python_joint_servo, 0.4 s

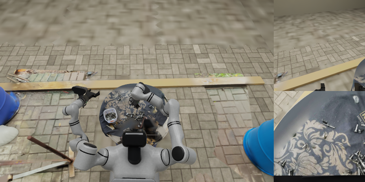R joints 91 99 -116 -56 -113 -92 283, 416 9 106, 19 8 -98, -70 -69 -19, 17. L joints -27 -107 49 92 137 80 -152, 521 326 137, 77 -21 -60, -28 -96 -3, 66. Camera -156 -1 1227, 53 -1 -85, 0 -100 1
right.servo_j([1.581, 1.729, -2.029, -0.975, -1.980, -1.598, 4.942])
right.gripper.move(0.017)
left.servo_j([-0.463, -1.862, 0.855, 1.600, 2.399, 1.393, -2.658])
left.gripper.move(0.066)

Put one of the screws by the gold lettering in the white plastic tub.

right.servo_j([1.489, 1.727, -2.040, -0.766, -2.000, -1.557, 4.969])
right.gripper.move(0.016)
